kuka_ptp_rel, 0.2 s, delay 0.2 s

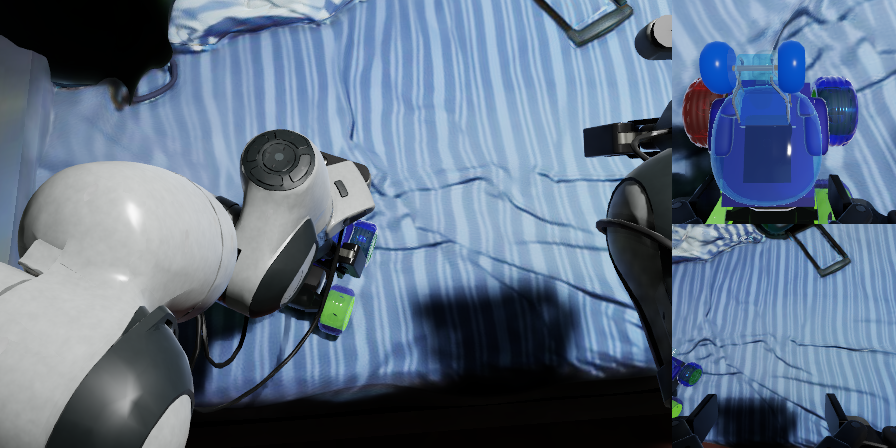R joints -5 -63 -6 -160 1 123 -10, 346 -299 376, 46 4 -89, 1 -100 -3, 90. L joints -14 0 -16 -158 1 165 -7, 372 38 63, 12 -7 -99, -41 -91 1, 89. Camera -61 34 1095, 43 -3 -90, -7 -100 0

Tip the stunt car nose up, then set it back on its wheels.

L: PTP_REL {A1 1.04, A2 -0.02, A3 -0.96, A4 -0.03, A5 0.05, A6 0.00, A7 -0.01}
